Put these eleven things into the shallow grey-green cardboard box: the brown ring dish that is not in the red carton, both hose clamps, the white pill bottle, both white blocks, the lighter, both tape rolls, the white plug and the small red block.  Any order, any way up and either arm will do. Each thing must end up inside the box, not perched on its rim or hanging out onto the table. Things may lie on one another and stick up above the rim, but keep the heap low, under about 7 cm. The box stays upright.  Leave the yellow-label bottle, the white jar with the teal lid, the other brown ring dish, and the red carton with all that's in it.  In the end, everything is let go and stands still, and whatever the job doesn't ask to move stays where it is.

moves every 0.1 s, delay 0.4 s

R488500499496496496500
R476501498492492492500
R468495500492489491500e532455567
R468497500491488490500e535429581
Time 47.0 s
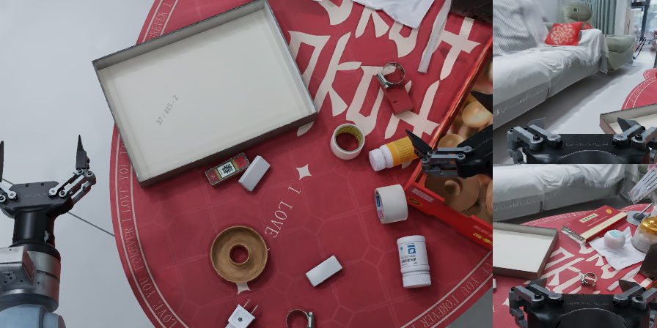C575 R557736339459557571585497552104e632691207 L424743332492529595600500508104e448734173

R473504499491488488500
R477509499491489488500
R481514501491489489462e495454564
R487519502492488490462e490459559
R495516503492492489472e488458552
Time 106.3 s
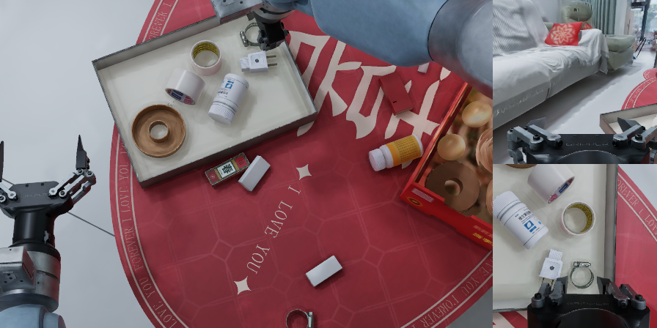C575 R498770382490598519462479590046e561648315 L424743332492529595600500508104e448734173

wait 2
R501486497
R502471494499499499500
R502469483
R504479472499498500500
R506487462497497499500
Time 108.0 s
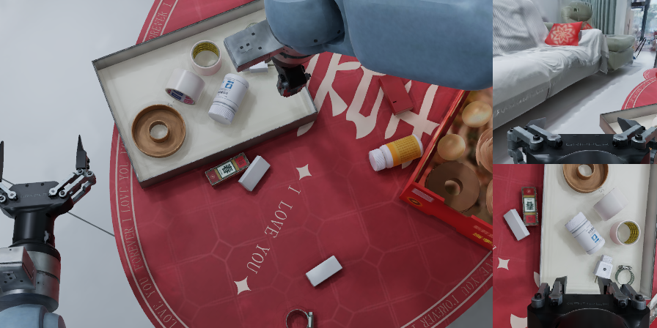C575 R505757356493599514458484589046e578633311 L424743332492529595600500508104e448734173

R508500462497497499500e506486494
R506499477
R505500475499498499494
R507500469499498499494
R508501461497497499500e503486495
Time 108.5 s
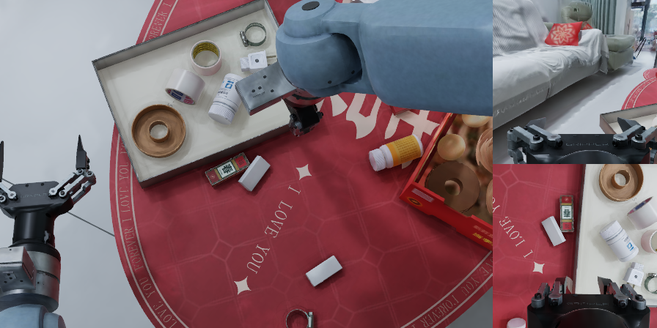C575 R509757341494599511454488588046e583630309 L424743332492529595600500508104e448734173

R505500475e495483497
R506499477
R508499470499498499500
R509501460497497498500e500488496
R504500475e492484497
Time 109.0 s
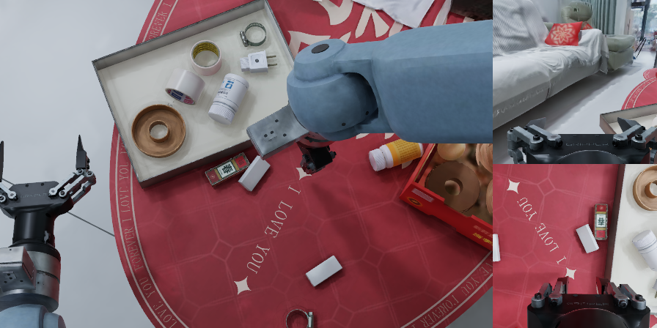C575 R512757327495600507452491587041e586626307 L424743332492529595600500508104e448734173

R506500476499498499500
R508500470499498499500
R510502460497497499500e496488497
R505501474e488483497
R507503477
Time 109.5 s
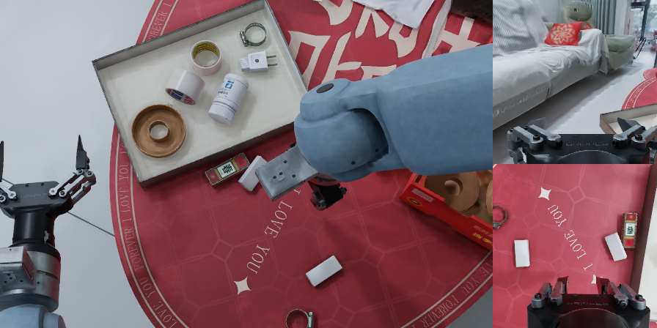C575 R516757315497600506449494586041e585620305 L424743332492529595600500508104e448734173

R508506473499498499500
R509507465497498499500e489495501
R506505474e483490501
R505508483499498499500
R504511488
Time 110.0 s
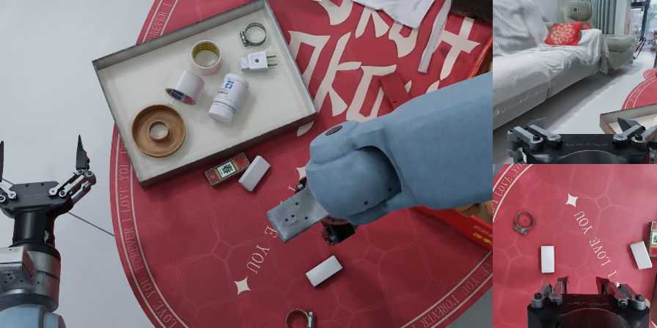C575 R519758301498600504447496585041e583616304 L424743332492529595600500508104e448734173

R503511489e479497505
R503509491e474492503
R504507494500499498500
R503506494
R502506494e479494501
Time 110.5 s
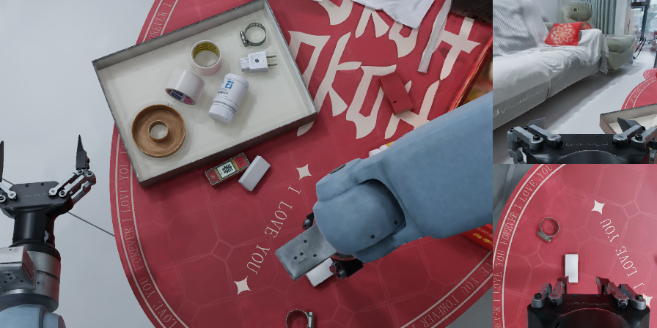C575 R522763292498600501446498584041e578616305 L424743332492529595600500508104e448734173

R501506495499499500500e474490500
R503505496
R502503499
R502501499e490496499
Re490495499
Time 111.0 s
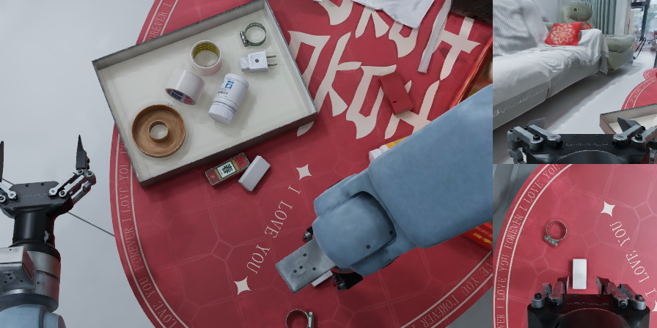C575 R523766288499600500445499583041e569614306 L424743332492529595600500508104e448734173

hold
hold
hold
hold
R499505499
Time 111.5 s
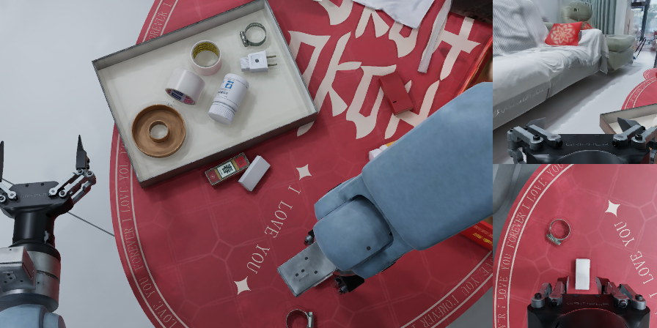C575 R523767288500600500444500583041e563612306 L424743332492529595600500508104e448734173

R499508499
R500509500
R499508501e490504503
R499508501e489504502
R500508501
R500507501
R500503501500500500460
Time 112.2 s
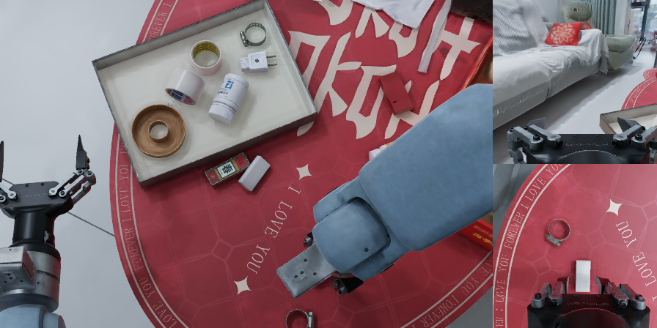C575 R523770287499600500444500583041e562614307 L424743332492529595600500508104e448734173

R500500501500500500460
R500500501500500500471
R500500501500500500479
R500500500500500500479
R500500501500500500479
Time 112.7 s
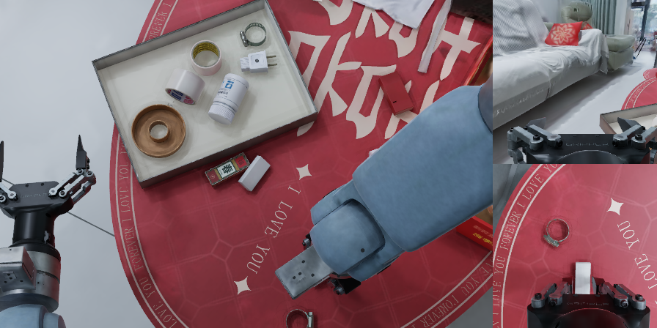C575 R523772288500600500444500583021e559614308 L424743332492529595600500508104e448734173

R500484501500498500490
R500467502500496500490
R493454510501493500490
R486450515501491500490
R479466524501492501490e506476483
R477484529501493501490e503496497
R475492531501494501490
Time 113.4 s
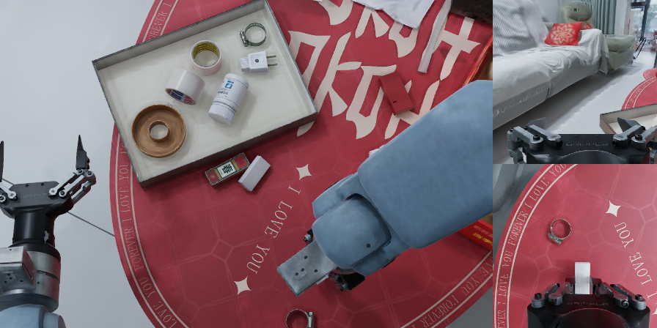C575 R523761288500600499440501580021e561607304 L424743332492529595600500508104e448734173

R483495520501496501490
R483498521501496500490e500509506
R480500525500494500490e500515510
R473500531500494501490
R483500521500496501490
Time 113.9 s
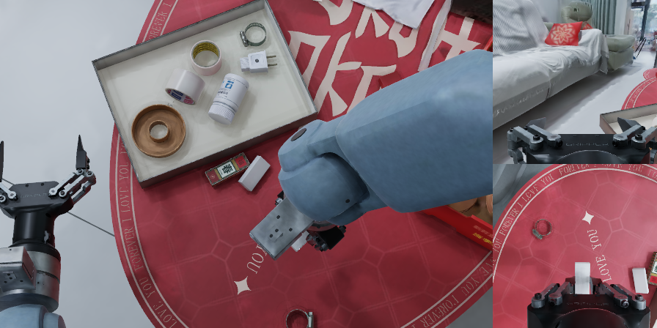C575 R513751299500600500431500572021e561598298 L424743332492529595600500508104e448734173

R483500522501496501490e500514509
R480500525500494500490e500519512
R474500530500494501490
R482500522501497500490
R483500522501496500490
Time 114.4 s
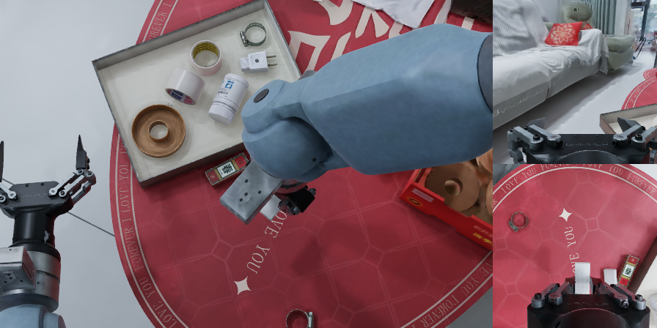C575 R504751309500600500424500565022e558603301 L424743332492529595600500508104e448734173

R479500525500494500490e498522511
R475500532501494500490e499527513
R481500521500497501490
R482503520500497501490
R480506525500495501490
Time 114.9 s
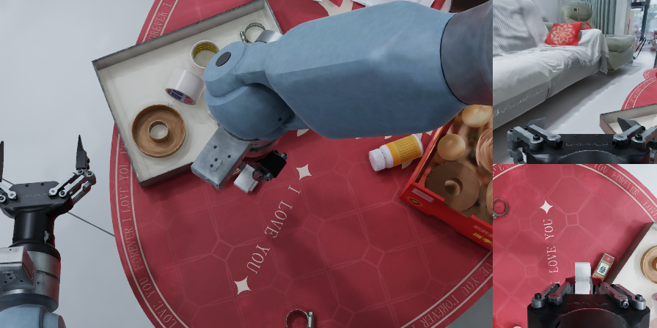C575 R495751320500600500417500556022e554609305 L424743332492529595600500508104e448734173

R476508530500494500490e490531511
R485504521501497500490e501528510
R488516512500498502490
R492525510500495500490
R493528508500495500490
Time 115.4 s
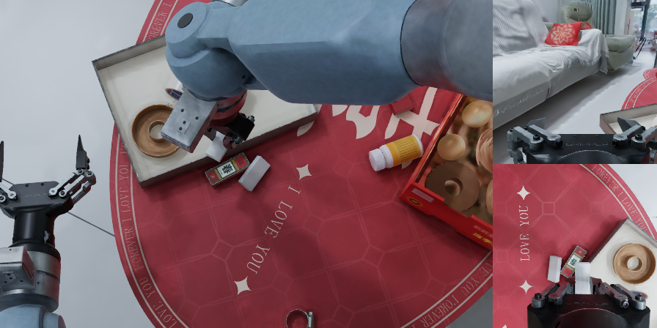C575 R484753332500600500412500547022e549619309 L424743332492529595600500508104e448734173

R494522508500497500490e501531507
R499513507e508527506
R497511501
R499511501
R500512501500499500490
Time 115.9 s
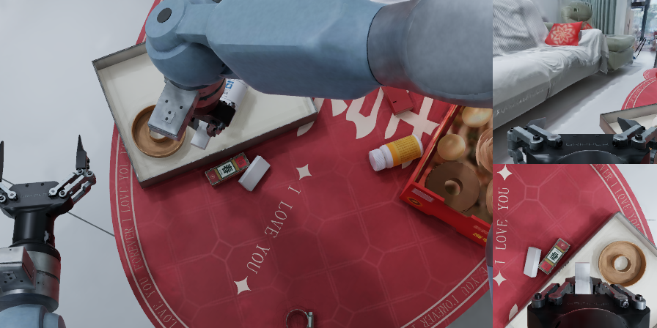C575 R479762338500600501408500540022e546631312 L424743332492529595600500508104e448734173

R501510501e506518503
R500508501e509519503
R499509499
R499508500
R500507502
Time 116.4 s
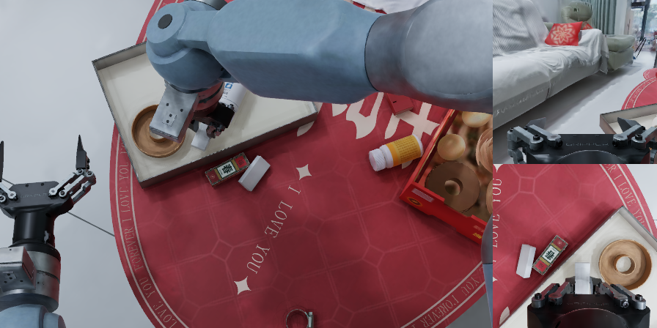C575 R479767339500600500408500538022e547639314 L424743332492529595600500508104e448734173

R500505501500499500514e505512501
R501503501500499500513e507512501
R499501499499501501511
hold
hold
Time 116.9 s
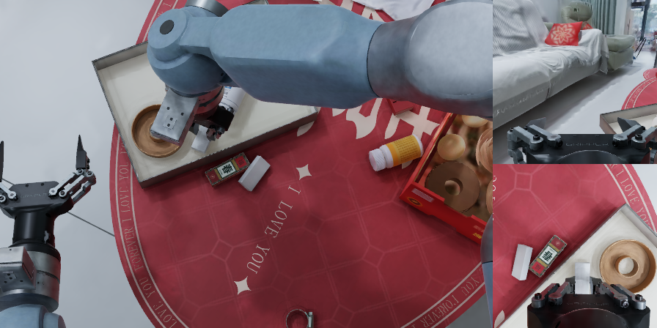C575 R478771339500600500408500538022e549645315 L424743332492529595600500508104e448734173

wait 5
R501486500
R501472500
R505464488501506500500
R511467472501511499500e530484499
R514480462500510499500e531494498
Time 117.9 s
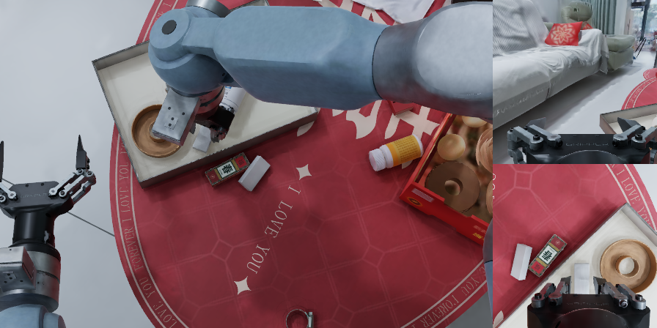C575 R479770339500600499408500539033e553646315 L424743332492529595600500508104e448734173

R512490461500509500500
R513495463500509500500
R513496464500509500500
R513498464500510500500
R513499465500510500500
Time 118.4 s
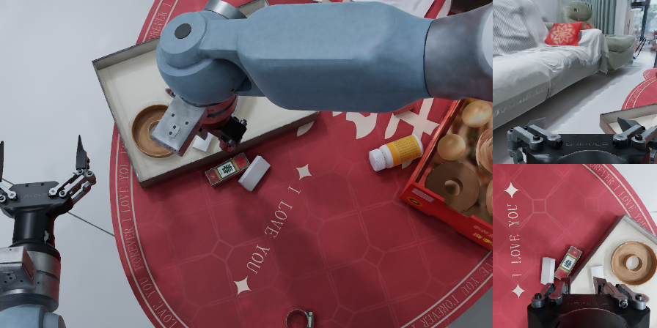C575 R484758330501600501415500553033e562640315 L424743332492529595600500508104e448734173

R514499464500510500518
R514500463500510499518
R514500465500509499513e466431490
R520498474504509497500e464434486
R523499473503510497500
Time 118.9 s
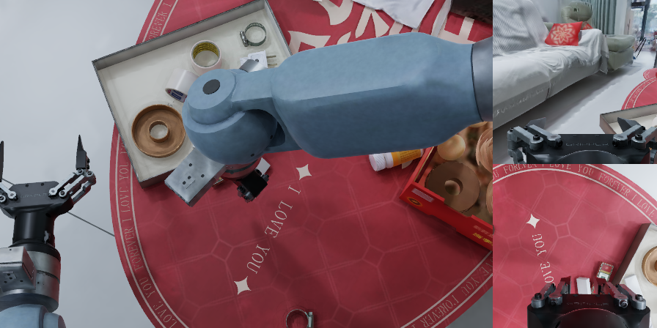C575 R492756314502600502428500570036e570638313 L424743332492529595600500508104e448734173

R520500470501509498500
R518500469501509499500e482475489
R518501467501510499500e482479491
R519502468501510498500
R518505467500509498500
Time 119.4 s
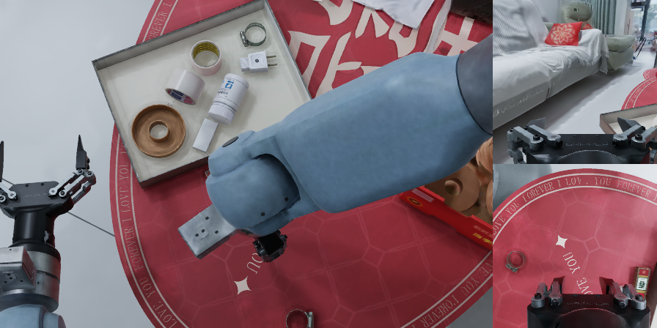C575 R499757296503600501445500583051e560617309 L424743332492529595600500508104e448734173

R515507466500509499500e489501500
R514507470500507499500e484498499
R512505479500504499500
R508508487500504499500
R506511489500504500500e482502499
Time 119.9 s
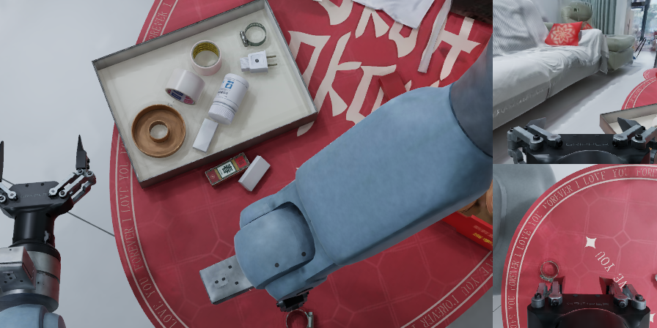C575 R507758281504600502463499593051e555612306 L424743332492529595600500508104e448734173

R505511490500503500500e480500498
R506508494500502499500
R504507495500502499500
R504507496500502500500
R503506496500502500500
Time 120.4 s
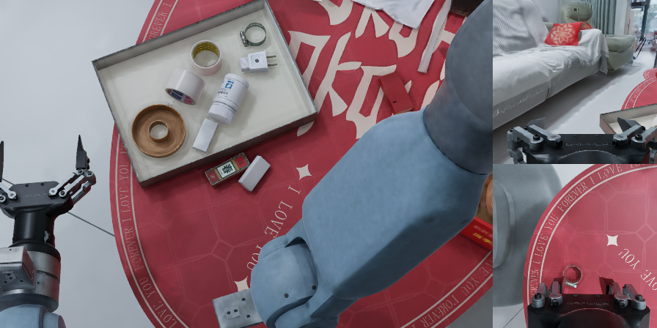C575 R510762273505600502472499596051e548613307 L424743332492529595600500508104e448734173

R503506495
R502506495500502500500
R502504496
R502501498
hold
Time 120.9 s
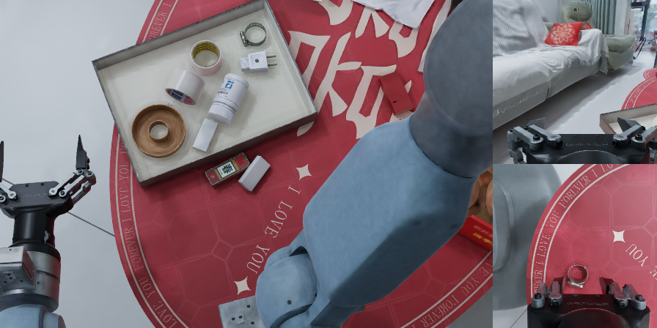C575 R512766271506600502476499597051e545616307 L424743332492529595600500508104e448734173

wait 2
R502505500
R501509500
R501510500
R500508501
R500508502
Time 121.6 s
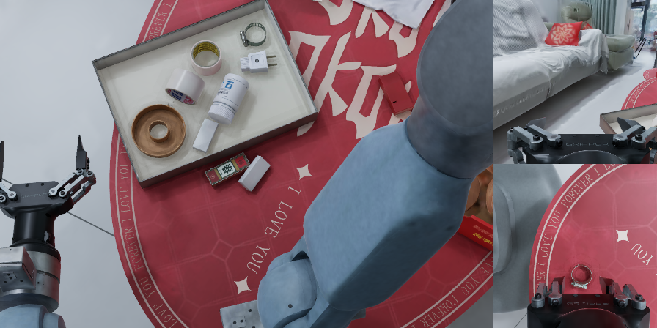C575 R512767269506600502478500598051e545618308 L424743332492529595600500508104e448734173

R500508502e503512505
R500507501e504512505
R500503500500500500460
R499500501500499500460
R499500502500499500460
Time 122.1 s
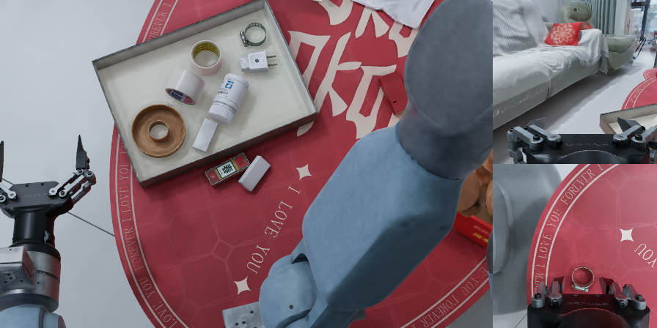C575 R513772270506600502478500597051e543622309 L424743332492529595600500508104e448734173

R498500502501500500468
R499500502501500500468
R499500500500500500468
hold
hold
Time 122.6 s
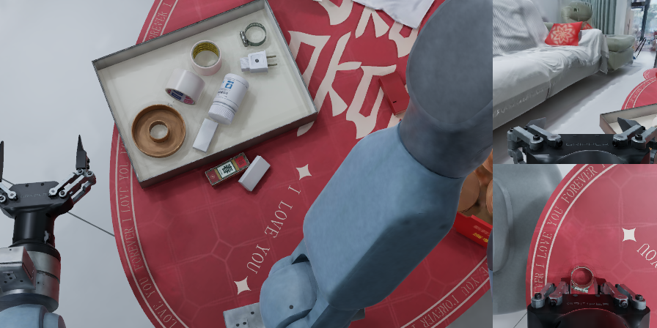C575 R513772269506600502477500597032e544624310 L424743332492529595600500508104e448734173

hold
R499484502500502500490
R498469503500505501490
R494460517502509502490
R494458528502513502490
R492470536503513503490
R492483537503511503490e510475486
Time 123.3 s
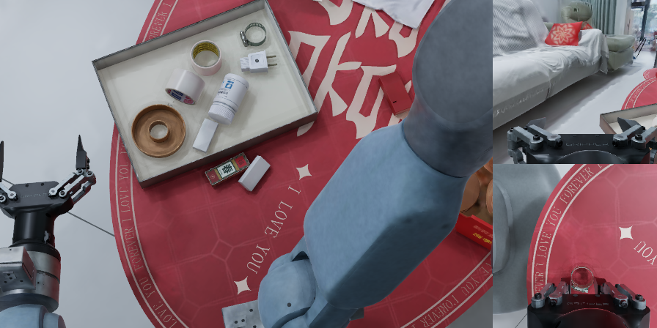C575 R513766270506600502482500598032e547619308 L424743332492529595600500508104e448734173

R493489537502511502490e500479487
R496493526502506501490
R495497526502506501490
R495498531501510501490e498495497
R493498540502512501490e497494496
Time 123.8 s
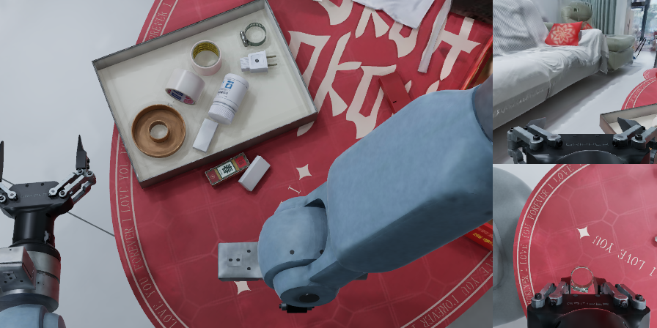C575 R510754283503600502501498600032e557605303 L424743332492529595600500508104e448734173

R496498527502507501490
R496499525502507501490
R495499531501510501490e497499500
R493500540502511502490e496501501
R496500527502506501490
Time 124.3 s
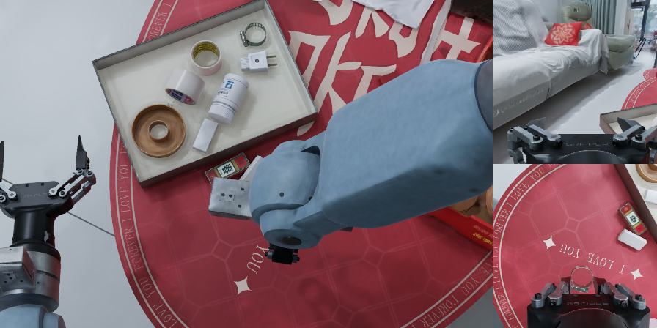C575 R507752297502600504516496599032e557602301 L424743332492529595600500508104e448734173

R496500524502507501490
R495500529501510501490
R494500539502511501490
R496500526501507501490
R496501525501507501490
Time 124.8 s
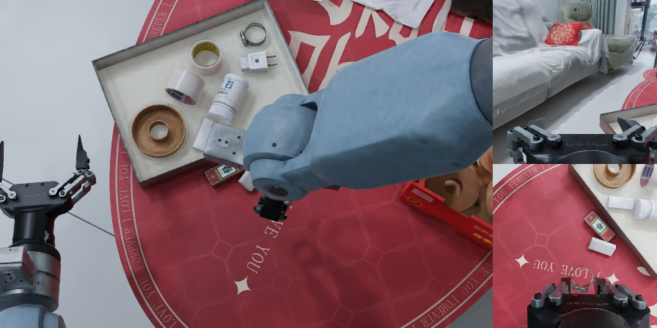C575 R504752310500600506530495595032e556602301 L424743332492529595600500508104e448734173

R495502530501509501490e494506503
R494501539502510501490
R497500525502506501490
R497503525502507501490
R496506530501509501490
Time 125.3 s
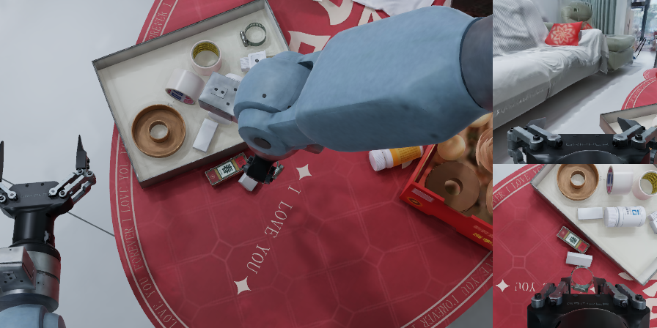C575 R501752324499600507545494589032e556605303 L424743332492529595600500508104e448734173

R495506539502510501490
R496503524501506501490
R498513515501504500490
R499523512501504500490
R500525511501504500490
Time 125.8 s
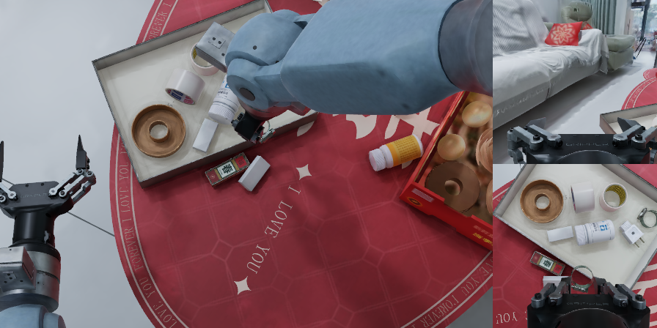C575 R498754341498600509560494580032e553610306 L424743332492529595600500508104e448734173

R500519510500503500490
R499515506
R500513503e503514505
R501511501e505512505
R500509501
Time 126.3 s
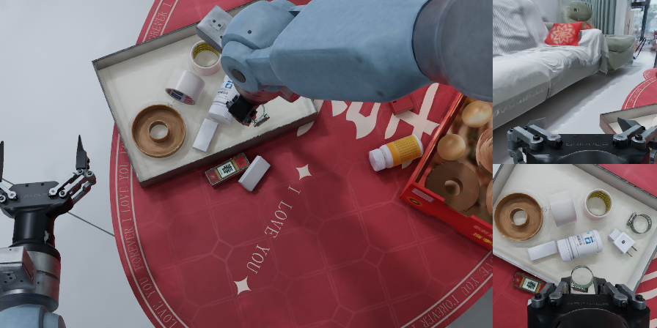C575 R497762346498599510565494576032e550617309 L424743332492529595600500508104e448734173

R500507501
R500507502
R500507501
R500506501
R500504501501500500514
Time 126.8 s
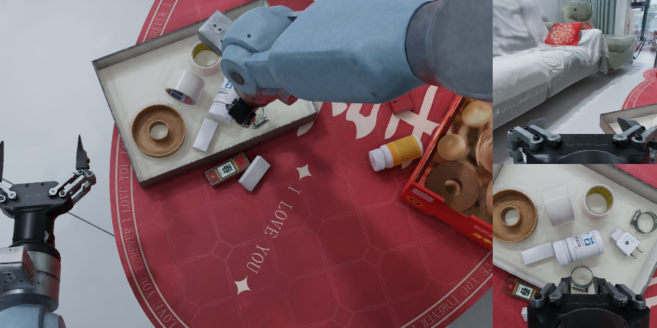C575 R497768347498600510565494575032e550623311 L424743332492529595600500508104e448734173

R501502502501500500513
R501501500500500500511
hold
hold
hold
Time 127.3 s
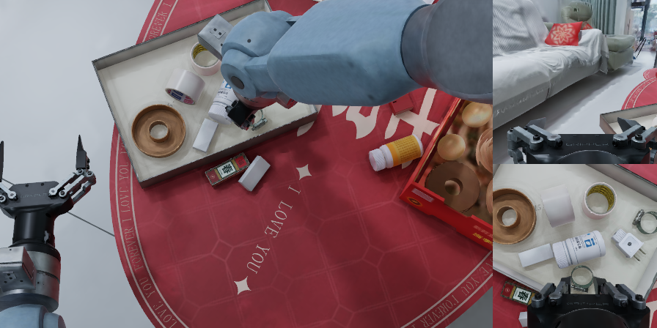C575 R496770347498599510566494575037e550625311 L424743332492529595600500508104e448734173

R501487500
R502473500
R500466487502499503500
R499468470503498506500
R502484458501497506524
R502496460501497505524e526493496
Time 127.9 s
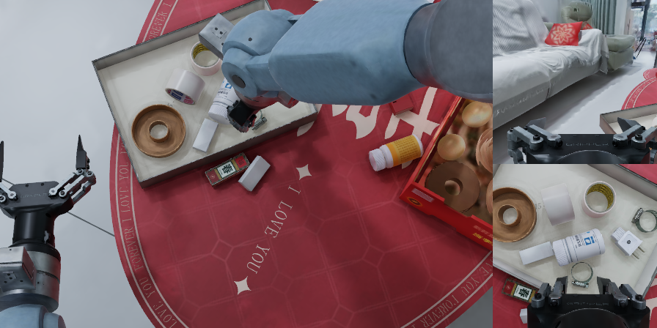C575 R497768347498599510566494575044e551623311 L424743332492529595600500508104e448734173

R503502465501497504516e522501499
R500501473500498504500
R500505481500499503500
R500509488
R502511489501499501500
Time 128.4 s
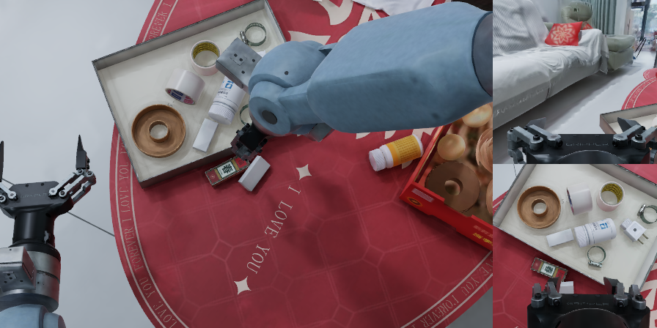C575 R498758334489598514564496577066e562613307 L424743332492529595600500508104e448734173

R501509492
R502507493500499501500
R501506494e508508502
R501507494500500501500e508509503
R499506493
